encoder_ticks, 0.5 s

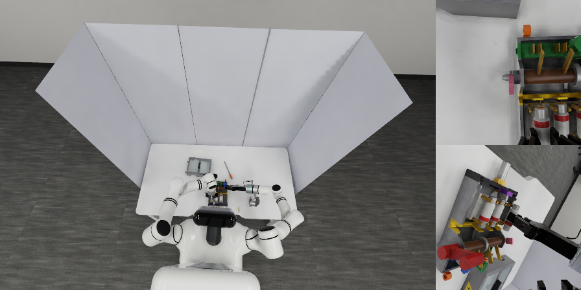R joints 22 92 -118 -55 131 64 128, 340 -71 202, 15 91 -39, -48 42 77, 26. L joints -73 -113 148 55 -69 -68 -68, 301 37 68, -1 0 -100, 5 -100 0, 19. Camera -82 -11 1504, 50 2 -87, 6 -100 1
2304,3092,707,1424,3535,2781,3504,26,1213,765,3733,2674,1265,1269,1278,19

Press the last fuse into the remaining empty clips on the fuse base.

2304,3092,707,1424,3535,2781,3504,24,1222,738,3742,2625,1271,1294,1302,8
